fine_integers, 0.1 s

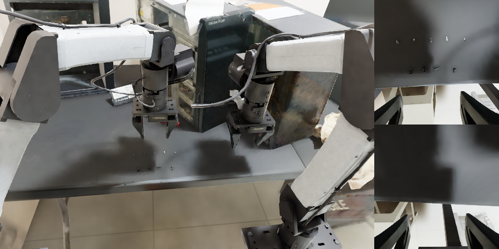R 231 -257 95, 0 0 -100, 1 -100 0, 60. L 261 -21 112, -1 1 -100, -1 -100 -1, 60. Camera -259 -1 553, 77 -15 -62, -14 -99 7
23100,-25697,9539,-31415,-208,27,5976,26141,-2077,11159,-31274,100,110,5998

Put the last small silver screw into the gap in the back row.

23107,-25676,9532,-31418,-209,48,6035,26129,-2062,11132,-31268,101,118,6011
